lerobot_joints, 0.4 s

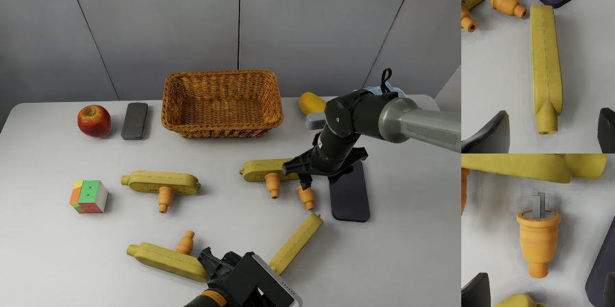R joints 21 111 -68 -3 47 12, 341 -177 94, 5 1 -100, 21 -98 0, 56. L joints -86 98 -36 -70 -31 39, 142 -53 123, 52 -55 -65, -70 -71 3, 55. Camera 9 3 687, 55 0 -83, 0 -100 0
{"right_j1.pos": 21.1, "right_j2.pos": 111.1, "right_j3.pos": -68.1, "right_j4.pos": -3.2, "right_j5.pos": 47.4, "right_j6.pos": 11.6, "right_grip.pos": 56, "left_j1.pos": -86.4, "left_j2.pos": 98.4, "left_j3.pos": -36.4, "left_j4.pos": -70.2, "left_j5.pos": -30.8, "left_j6.pos": 38.7, "left_grip.pos": 55}

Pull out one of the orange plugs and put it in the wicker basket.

{"right_j1.pos": 21.0, "right_j2.pos": 118.8, "right_j3.pos": -64.7, "right_j4.pos": -3.8, "right_j5.pos": 37.8, "right_j6.pos": 13.2, "right_grip.pos": 57, "left_j1.pos": -86.6, "left_j2.pos": 99.1, "left_j3.pos": -36.6, "left_j4.pos": -71.0, "left_j5.pos": -30.7, "left_j6.pos": 39.2, "left_grip.pos": 56}
